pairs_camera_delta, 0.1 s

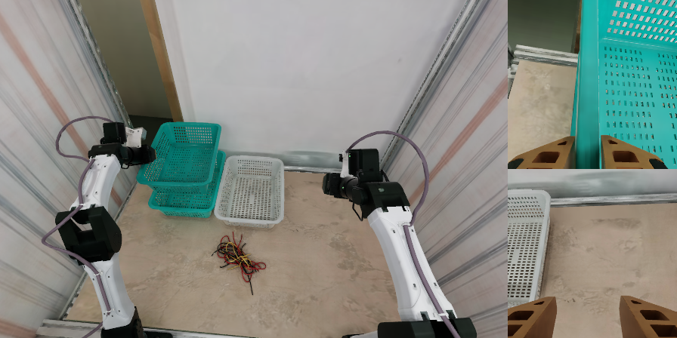R 252 46 731, -1 -4 100, 99 11 1, 41. L -400 -51 927, 16 -4 99, 98 -12 -16, 14. Camera 880, 1 -69 -72

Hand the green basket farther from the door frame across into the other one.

R: position x=+1 y=+6 z=+7 rotation rx=-1.7 ry=+0.2 rz=+0.2 grip=+1 | L: position x=+4 y=-10 z=-11 rotation rx=+1.7 ry=+3.6 rz=+0.2 grip=-14
